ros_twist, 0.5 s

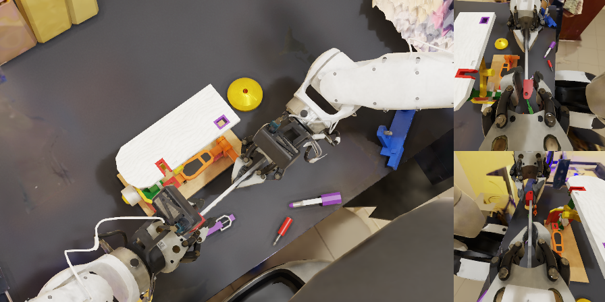R 340 -66 167, -14 96 -25, 99 15 2, 6. L 325 15 183, 12 -86 -50, -99 -13 -1, 20. Camera 208 46 1001, 22 -15 -96, -56 -83 0

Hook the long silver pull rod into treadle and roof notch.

right_twist: {linear: {x: 0.000, y: 0.000, z: 0.002}, angular: {x: 0.00, y: 0.01, z: 0.00}}
right_gripper: {position: 0.018}
left_twist: {linear: {x: 0.000, y: -0.002, z: 0.002}, angular: {x: 0.00, y: 0.00, z: 0.00}}
left_gripper: {position: 0.000}
